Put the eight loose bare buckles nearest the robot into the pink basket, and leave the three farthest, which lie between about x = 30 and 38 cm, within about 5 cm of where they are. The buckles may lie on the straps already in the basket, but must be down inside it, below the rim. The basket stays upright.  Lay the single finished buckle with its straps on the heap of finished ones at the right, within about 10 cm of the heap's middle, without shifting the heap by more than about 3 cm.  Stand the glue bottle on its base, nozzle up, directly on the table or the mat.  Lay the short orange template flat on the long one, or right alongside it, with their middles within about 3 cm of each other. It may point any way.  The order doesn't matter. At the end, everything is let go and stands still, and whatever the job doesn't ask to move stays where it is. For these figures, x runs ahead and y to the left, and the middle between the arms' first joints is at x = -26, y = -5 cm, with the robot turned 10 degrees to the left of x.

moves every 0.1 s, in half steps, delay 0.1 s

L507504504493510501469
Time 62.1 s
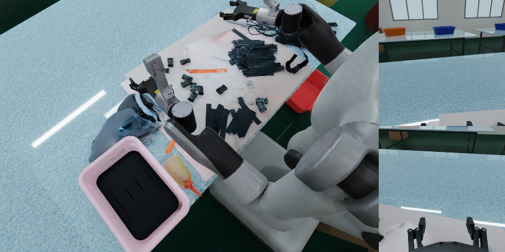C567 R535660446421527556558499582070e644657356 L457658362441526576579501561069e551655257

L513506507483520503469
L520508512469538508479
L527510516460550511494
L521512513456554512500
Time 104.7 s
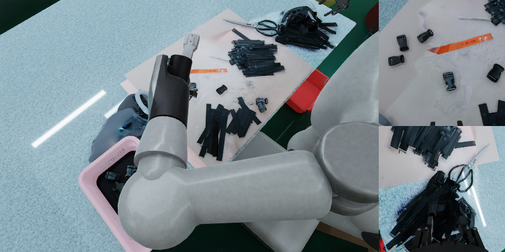C567 R633659445442581506458463583045e706597370 L497681359504593537598502483038e490595259

L535538539504486493500
L514516520503494497500
L510504510
L503496506
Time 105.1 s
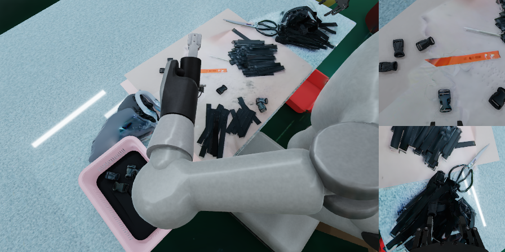C567 R633659445442581506458463583045e706597370 L502687365503592540600500493038e492605264

L503496506
L503496506
L503496506
L503498503
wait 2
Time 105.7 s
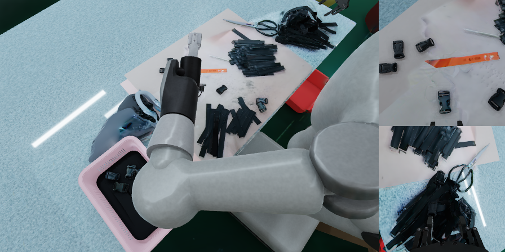C567 R633659445442581506458463583045e706597370 L502687366504591540600499493038e492605265

L501506516500498500500
L502512531500496500500
L507532550500494500500
L505550559500492500500
L508548537
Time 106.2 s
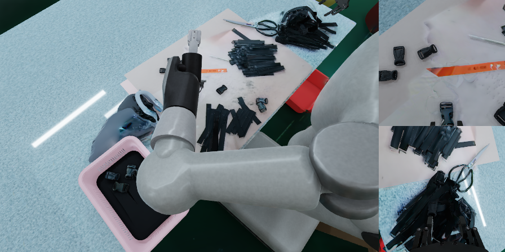C567 R633659445442581506458463583045e706597370 L502691373502591541600500496038e494608271

L506540511
L500524497499500501471
L501512496499500501471
L500504497500500500480e497492503
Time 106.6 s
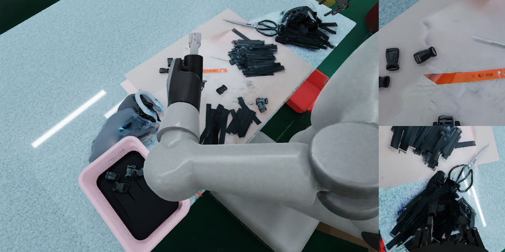C567 R633659445442581506458463583045e706597370 L503697377501591541600500497027e496611276

L500502497500500500484e497490503
L499502496499500501485
L499502496499500501485
L499502496
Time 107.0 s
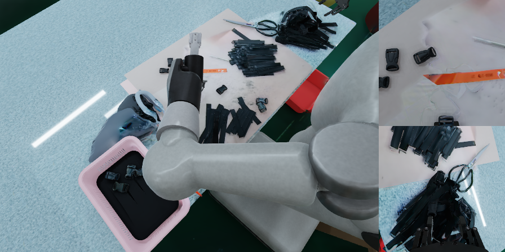C567 R633659445442581506458463583045e706597370 L503697377501591541600500497025e496610276

L499502496
hold
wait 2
L499482499
L499462499
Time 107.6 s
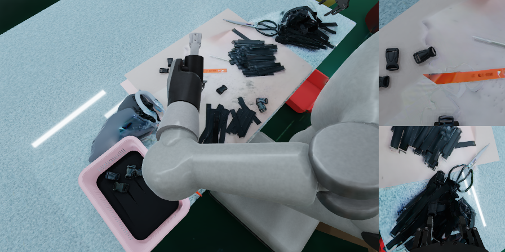C567 R633659445442581506458463583045e706597370 L503697376501591541600500497025e495609276

L493414493500500500490
L487378481500500500490
L469380446497502500490
L459402412492502500490
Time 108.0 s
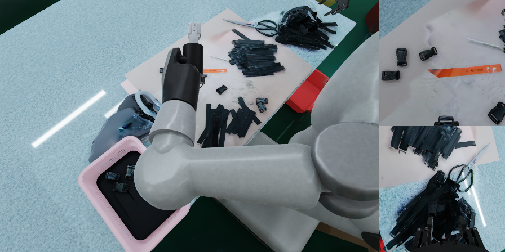C567 R633659445442581506458463583045e706597370 L502682370502593537600499497025e492603270

L446438385487500501490e485426408
L448460378487500501490e495428407
L442474366486500503490
L443476368486502503490
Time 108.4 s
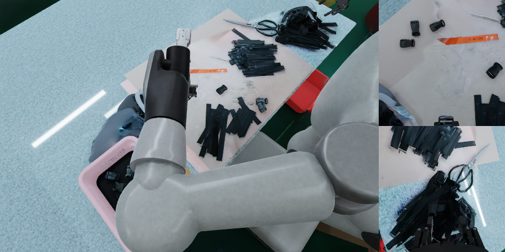C567 R633659445442581506458463583045e706597370 L493671346503596527600498496025e490590252

L445478366486502500490
L446478368486500500490
L446478368484500501490
L448478369484500501490
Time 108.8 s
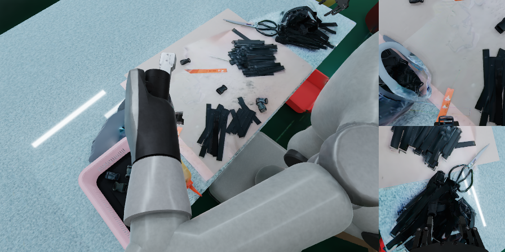C567 R633659445442581506458463583045e706597370 L482668314504599513600497494025e496582232

L446478371487500501490
L448478372487500501490
L448486372486500500490
L448494372486500500490
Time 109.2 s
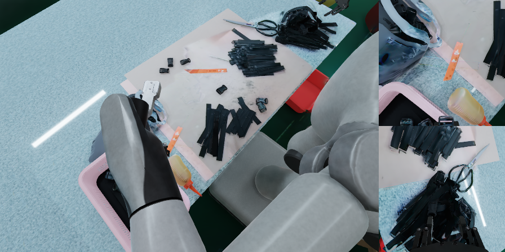C567 R633659445442581506458463583045e706597370 L472665286504600502600496492025e503580219

L457534396487500501490
L468572422490500501490
L488574456493500499490
L499558482
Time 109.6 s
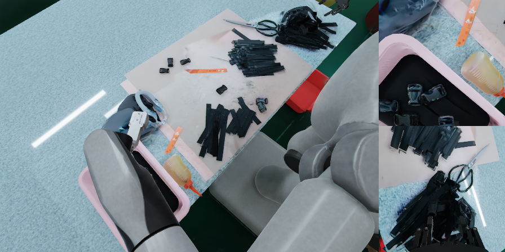C567 R633659445442581506458463583045e706597370 L465674270503600495600496493025e507582215

L500526500499502499514
L501508501499502499514
L499498504500502500512
L499498504
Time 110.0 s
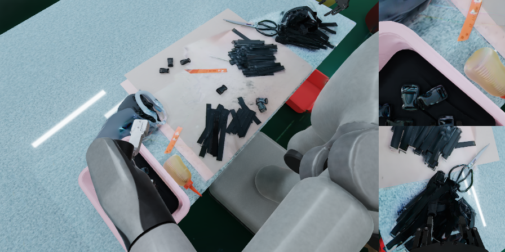C567 R633659445442581506458463583045e706597370 L465680268504600493600495493038e506582216

L499498504
L499498504
L499498504
L497498503
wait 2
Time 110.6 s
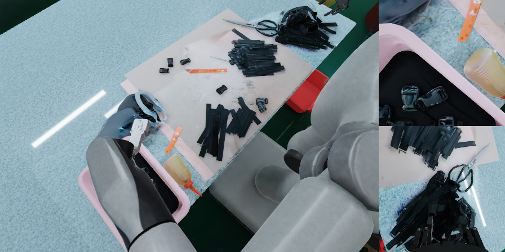C567 R633659445442581506458463583045e706597370 L465679269504600494600495493039e506582216

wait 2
L501480501
L503460503
L518432536506506500500
L535416564510512499500
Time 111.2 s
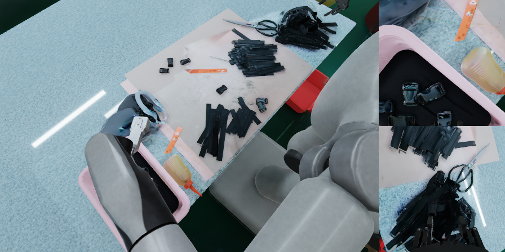C567 R633659445442581506458463583045e706597370 L466674270505600493599494492039e506582216

L553450600516518499500
L565490618518522496500
L579514621516526493500
L579522621514526495500
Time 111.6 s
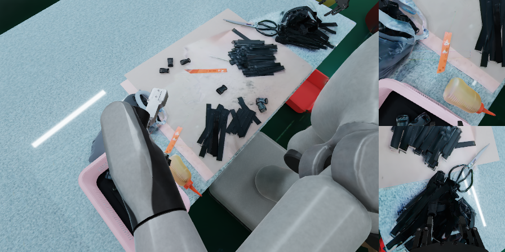C567 R633659445442581506458463583045e706597370 L477666290507600504597494478039e503580220

L584526620514526495500
L584524620514528495500
L582524618516528493500
L582524621516526493500e465528587
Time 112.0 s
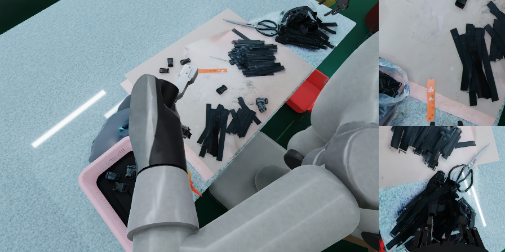C567 R633659445442581506458463583045e706597370 L493671315512598513592494460039e495579234

L581526620514524492500e471536593
L585526621514526492500
L584528620516526493500
L584528620516526493500
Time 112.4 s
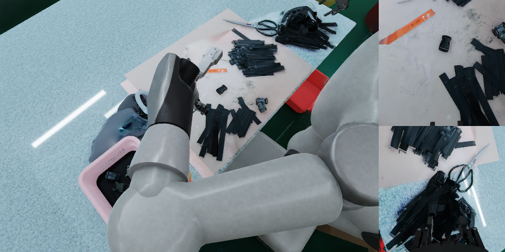C567 R633659445442581506458463583045e706597370 L509675340519596522583496444039e490585253

L578540611514524495500
L572548605514522495500e512558595
L549546570509516494500e513550562
L532540539506510494500
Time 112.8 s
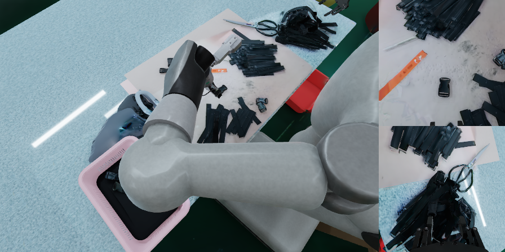C567 R633659445442581506458463583045e706597370 L523683362527592528572500431039e490593271

L510522516
L506508503
hold
hold
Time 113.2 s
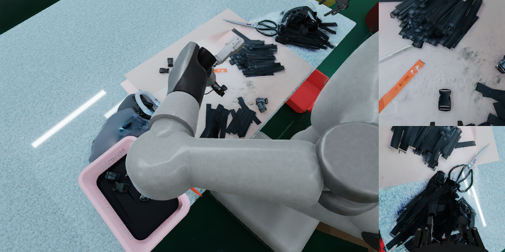C567 R633659445442581506458463583045e706597370 L526687366529591529570500429039e492597276

L511508509499504501500
L524516521499506501500
L539536534497510500500
L548554543497514500500
L536552526499510499500
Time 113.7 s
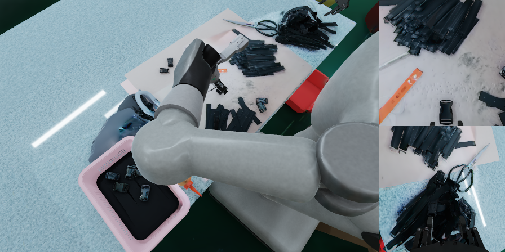C567 R633659445442581506458463583045e706597370 L531691372530591527566500425039e494600282

L514542506
L497524497499498501471
L500508497499500501471
L501502499500500500479
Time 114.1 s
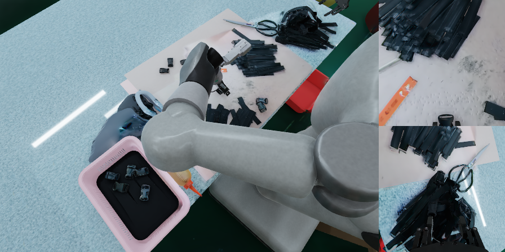C567 R633659445442581506458463583045e706597370 L534698374531592526564500423028e496604288

L500502500500500500483
L499500499500500500484
L499500499500500500484
hold
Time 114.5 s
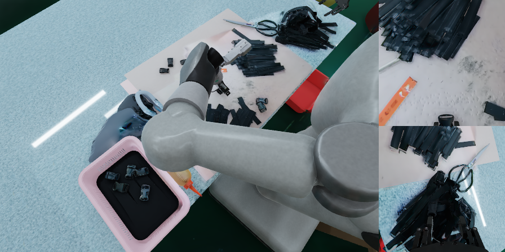C567 R633659445442581506458463583045e706597370 L534698374531592526564500423026e496603288

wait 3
L499480499
L500460500
L489414494500498500490
L478380486499494501490
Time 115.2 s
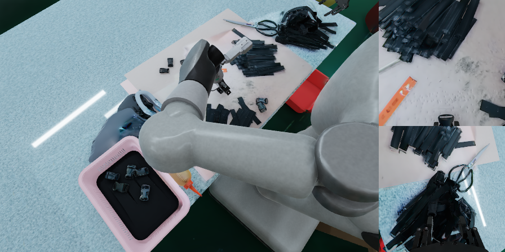C567 R633659445442581506458463583045e706597370 L534693372531592524564499423026e495600286

L441384460496486504490
L419404434491482506490
L398440413489476508490
L395466407489474508490e488476402
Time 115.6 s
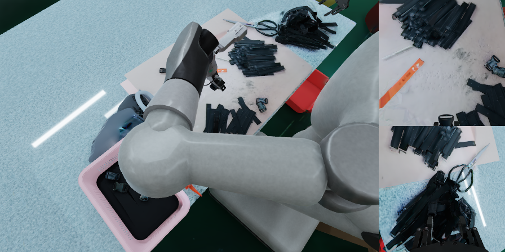C567 R633659445442581506458463583045e706597370 L522673361526594522572496430026e490589273

L392482398484472507490e497486405
L392482401486472505490
L391482403487472507490
L389482398486470508490
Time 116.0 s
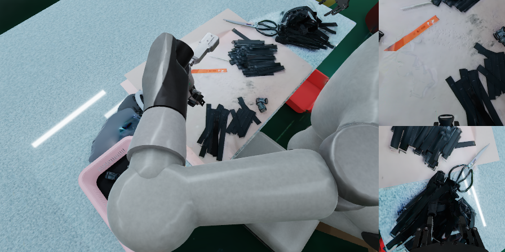C567 R633659445442581506458463583045e706597370 L501669341518597516583493445026e489584255

L389482398486470508490
L388482400486472508490
L389484398484472507490
L391482400484472507490
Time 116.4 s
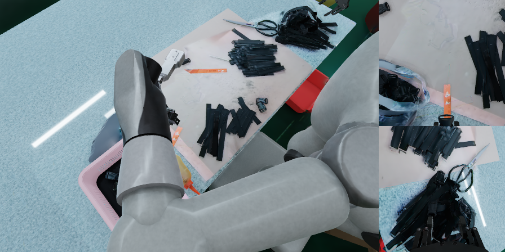C567 R633659445442581506458463583045e706597370 L479666320511599507593492464026e492580243

L389484401486472508490
L389488401486472508490
L406524413487474507490
L422558428489476506490
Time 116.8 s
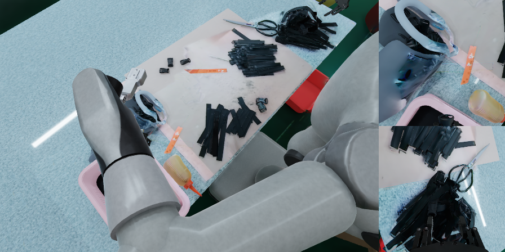C567 R633659445442581506458463583045e706597370 L457665299505600498598495483026e494578237

L462566456491486503490
L489556483496494501490
L500530500499498499514e496500516
L500510503499500499514e497494511
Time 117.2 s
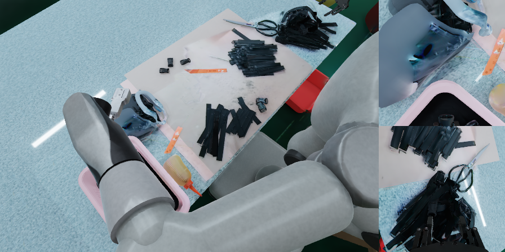C567 R633659445442581506458463583045e706597370 L450676291504600494600496492027e493581239

L496498504500502500512
L497498503
L497498503
hold
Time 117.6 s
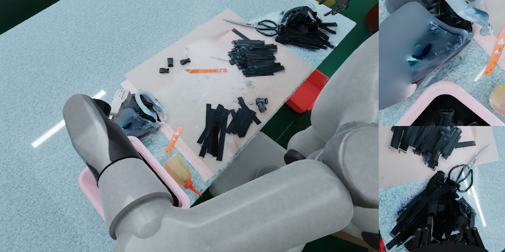C567 R633659445442581506458463583045e706597370 L450677291504600494600495492040e493580240

hold
hold
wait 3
L504478501
L506458503
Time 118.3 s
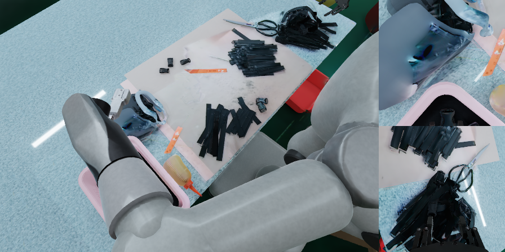C567 R633659445442581506458463583045e706597370 L450676292504600494600495492040e493580239

L538440524510512502492
L572434545516526502492
L603474565521534499494
L615516575524538499500
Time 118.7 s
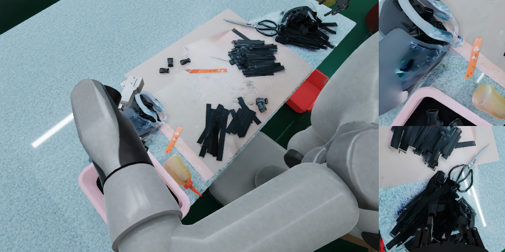C567 R633659445442581506458463583045e706597370 L460666299503600501598497479033e495577234

L611568559517532497500
L591594548513524499500
L561586525506514497500
L538562510501508496500
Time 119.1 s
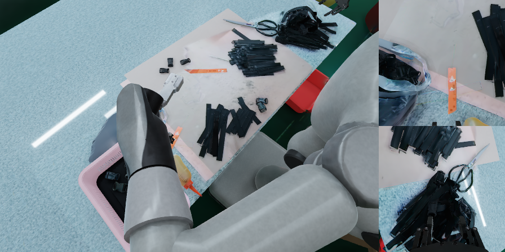C567 R633659445442581506458463583045e706597370 L478678311504599512592501460032e495581233

L514530503
L506510500
hold
hold
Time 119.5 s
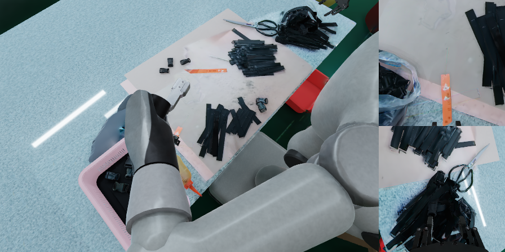C567 R633659445442581506458463583045e706597370 L481684312505599513590500457032e494584236

hold
L510522510
L517542520501498499500
L521564519
L515576516
L511560506
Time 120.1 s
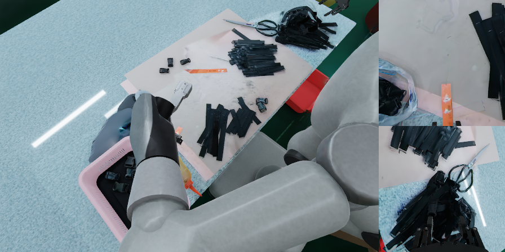C567 R633659445442581506458463583045e706597370 L483693315505599514591501458032e493587240

L507536499
L501514499
L500504500
L503504497
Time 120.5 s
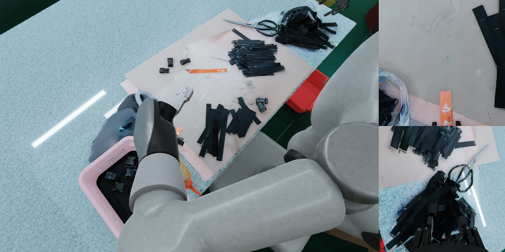C567 R633659445442581506458463583045e706597370 L484699316506599514591500458032e492590243

L501504496
L501504496
L501504496
L501504496
L501504496
L501506496497498500475
L501506493496498499475
L500506494497498500483
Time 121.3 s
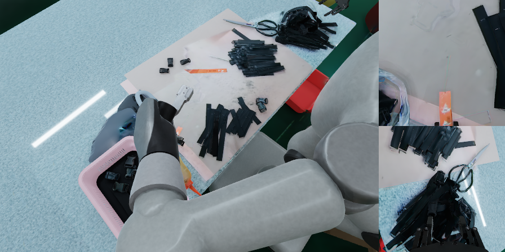C567 R633659445442581506458463583045e706597370 L484699316506599513591500459021e492590243

L500504494499500501489
L500504494499500501489
L500504494500500500489
L500504494
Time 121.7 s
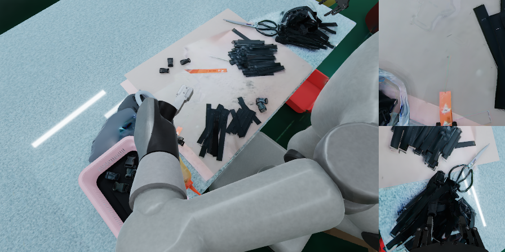C567 R633659445442581506458463583045e706597370 L484699316506599513591500459019e492590244

L500504494
L500504494
L500504494
L500504494
L500504494
L492486497
L484470501
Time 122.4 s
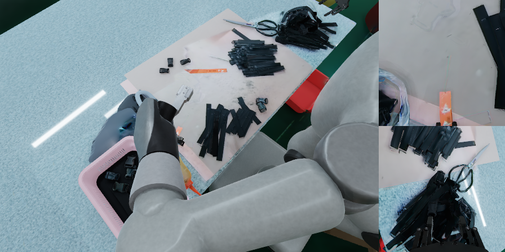C567 R633659445442581506458463583045e706597370 L485699316506599513591499459019e492589244

L483442537
L489424569
L521444611501504501490
L548476626
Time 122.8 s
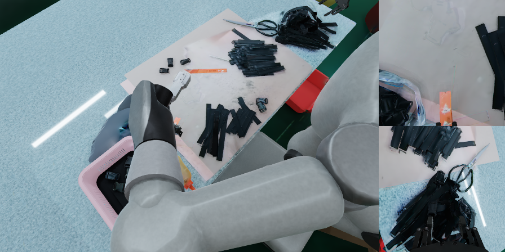C567 R633659445442581506458463583045e706597370 L483689325506599512591499459019e491587249

L568494632
L566498628500504500490
L568498629
L569498628500506500490
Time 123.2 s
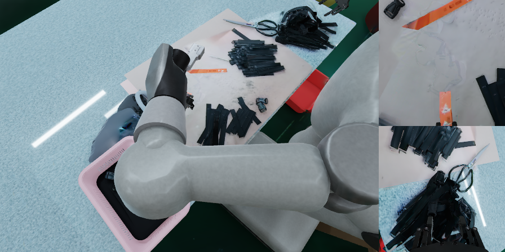C567 R633659445442581506458463583045e706597370 L495686351506599512591500458019e490590271

L571498629
L569498628
L571498627500504500490
L571498627
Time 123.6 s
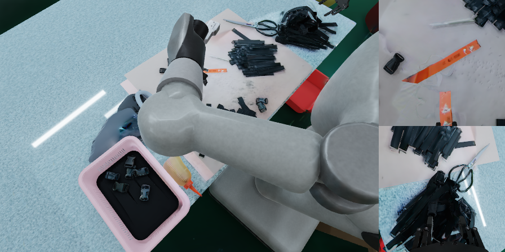C567 R633659445442581506458463583045e706597370 L508686377506599512590500456019e498594296

L558530608
L546562584500504500490
L525570537
L508554509
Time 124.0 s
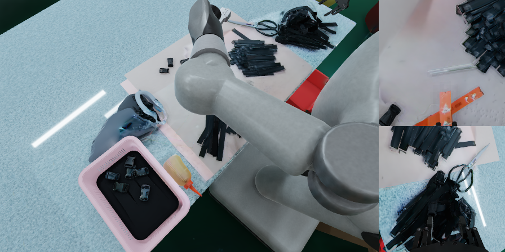C567 R633659445442581506458463583045e706597370 L519693397507599512589499454019e514599315

L496530496499498501515
L497512497499500501515
L499502499499500501512
hold
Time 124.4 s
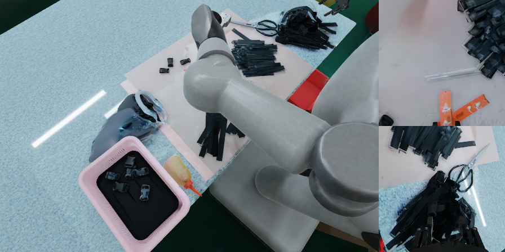C567 R633659445442581506458463583045e706597370 L519698397507599512589499454031e518602317

hold
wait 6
L500480500
L500460500
L500414503501504499500
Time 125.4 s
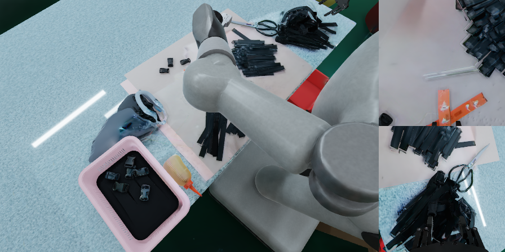C567 R633659445442581506458463583045e706597370 L519696397506599511589499454032e517600317

L504380499501508499500
L526394483504534499500
L547426465503560497500
L553468451500570497500
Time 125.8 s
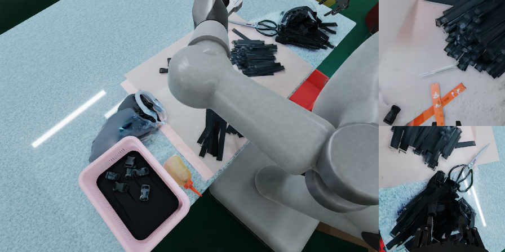C567 R633659445442581506458463583045e706597370 L524678394510599510579498438032e510589314

L549488455501570499500
L549500452499572499500
L549500455500572497500
L549502458500570497500e499492499
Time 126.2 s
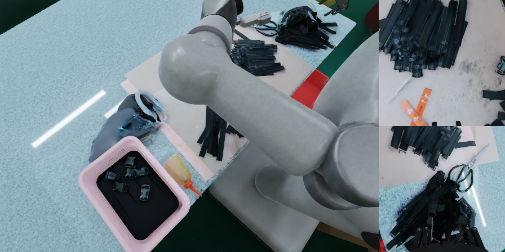C567 R633659445442581506458463583045e706597370 L537676383516599503530498405032e508581311

L550504457500570497500
L553502460500572497500
L551502458500572497500
L553504457500572497500
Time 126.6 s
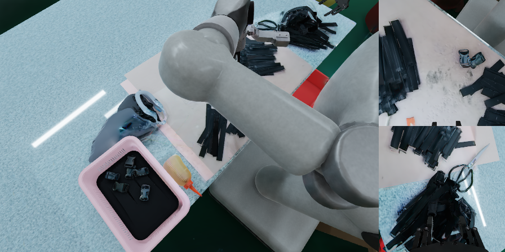C567 R633659445442581506458463583045e706597370 L546676376517598495485498401032e508579312

L553506454499572499500
L557510455499572499500
L558512454500572497500
L560522453499570496500
